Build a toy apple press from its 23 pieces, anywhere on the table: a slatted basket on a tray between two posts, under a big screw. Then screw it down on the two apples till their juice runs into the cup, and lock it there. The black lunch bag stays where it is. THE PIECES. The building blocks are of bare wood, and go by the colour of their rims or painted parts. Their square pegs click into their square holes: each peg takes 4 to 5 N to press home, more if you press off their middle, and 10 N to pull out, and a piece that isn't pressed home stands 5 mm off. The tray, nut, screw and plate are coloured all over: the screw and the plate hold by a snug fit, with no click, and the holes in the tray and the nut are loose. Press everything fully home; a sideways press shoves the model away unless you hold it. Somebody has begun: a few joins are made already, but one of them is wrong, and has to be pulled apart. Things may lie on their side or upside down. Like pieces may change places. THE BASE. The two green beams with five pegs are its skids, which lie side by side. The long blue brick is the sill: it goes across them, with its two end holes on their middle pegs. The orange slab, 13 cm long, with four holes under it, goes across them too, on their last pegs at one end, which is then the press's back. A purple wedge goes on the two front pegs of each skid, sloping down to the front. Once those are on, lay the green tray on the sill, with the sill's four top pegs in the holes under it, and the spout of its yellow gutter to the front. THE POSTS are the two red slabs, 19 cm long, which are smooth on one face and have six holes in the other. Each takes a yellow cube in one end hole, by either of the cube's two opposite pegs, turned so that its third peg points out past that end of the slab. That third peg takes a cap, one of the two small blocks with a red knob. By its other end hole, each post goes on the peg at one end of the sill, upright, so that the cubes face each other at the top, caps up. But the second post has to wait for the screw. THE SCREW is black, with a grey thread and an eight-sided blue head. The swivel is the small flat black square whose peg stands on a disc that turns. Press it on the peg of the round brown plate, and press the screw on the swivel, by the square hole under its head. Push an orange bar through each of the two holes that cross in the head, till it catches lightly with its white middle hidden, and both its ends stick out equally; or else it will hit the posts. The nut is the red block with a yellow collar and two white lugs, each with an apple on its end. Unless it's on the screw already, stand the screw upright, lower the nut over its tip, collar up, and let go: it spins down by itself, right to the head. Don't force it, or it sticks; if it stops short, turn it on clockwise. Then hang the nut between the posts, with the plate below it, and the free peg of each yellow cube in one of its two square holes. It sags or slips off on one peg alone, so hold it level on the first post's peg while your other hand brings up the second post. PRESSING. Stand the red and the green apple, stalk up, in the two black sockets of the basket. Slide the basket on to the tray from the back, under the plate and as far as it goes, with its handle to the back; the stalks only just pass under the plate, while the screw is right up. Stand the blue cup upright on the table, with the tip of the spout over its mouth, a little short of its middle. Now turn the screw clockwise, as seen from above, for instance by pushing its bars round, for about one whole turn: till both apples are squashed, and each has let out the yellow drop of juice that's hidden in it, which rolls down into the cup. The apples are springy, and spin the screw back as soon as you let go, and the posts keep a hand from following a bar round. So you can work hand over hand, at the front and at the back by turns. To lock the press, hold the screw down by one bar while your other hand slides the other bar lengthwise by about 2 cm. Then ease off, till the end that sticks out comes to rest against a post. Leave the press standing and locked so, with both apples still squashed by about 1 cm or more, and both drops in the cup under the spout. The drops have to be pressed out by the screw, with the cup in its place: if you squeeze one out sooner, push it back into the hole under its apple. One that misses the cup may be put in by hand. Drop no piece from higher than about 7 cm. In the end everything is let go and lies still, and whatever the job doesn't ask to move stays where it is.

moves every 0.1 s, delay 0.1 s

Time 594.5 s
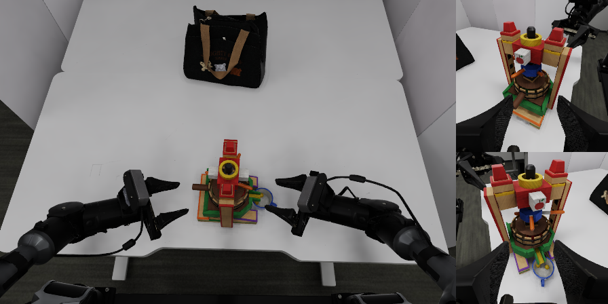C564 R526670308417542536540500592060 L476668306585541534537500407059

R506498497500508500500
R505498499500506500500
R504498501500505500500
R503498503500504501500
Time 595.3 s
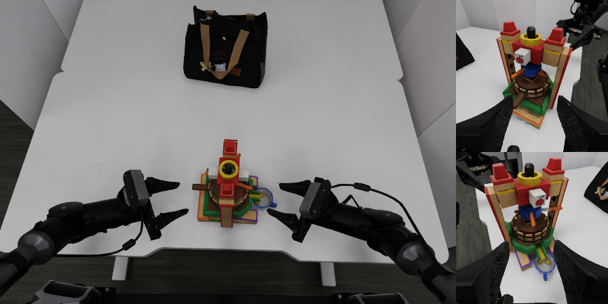C564 R527670306419543541545500589060 L476668306585541534537500407059

R502498504
R502498503
R502498503
R502498504
R502498504
R502498504
R502498504
R502498504
R503498504
R503498504
R502498503
R501498502
R501498502
R502499502
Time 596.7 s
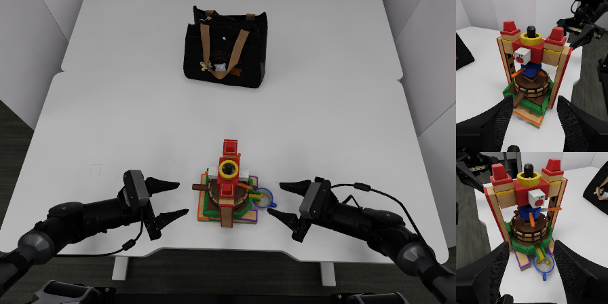C564 R528669306420543542546500589060 L476668306585541534537500407059

R502499503
R501499502
R501499502
R501499502
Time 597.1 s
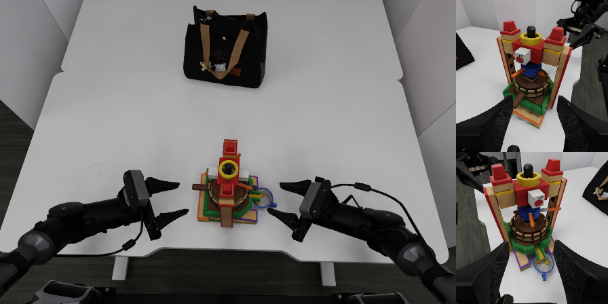C564 R528669306420543542546500589060 L476668306585541534537500407059

R501499502
R501499502
R502499502
R502499502
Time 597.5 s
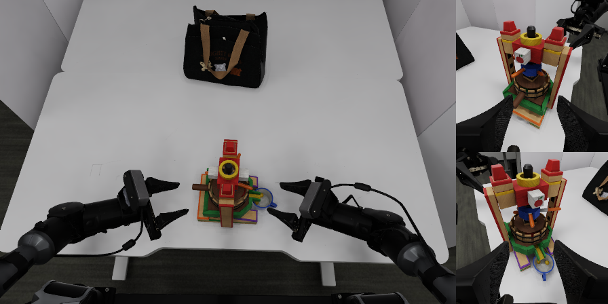C564 R528669306420543542546500589060 L476668306585541534537500407059

R501499502
hold
R501499502
R502499502
